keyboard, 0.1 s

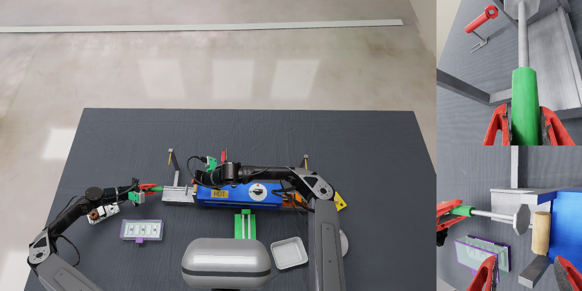R -103 1051 405, -54 82 20, 83 55 -4, 40. L -302 1143 419, 85 44 29, -4 61 -79, 18. Camera 1261, -2 88 48, 100 2 0

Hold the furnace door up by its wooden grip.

R> r1 x1 L> x18
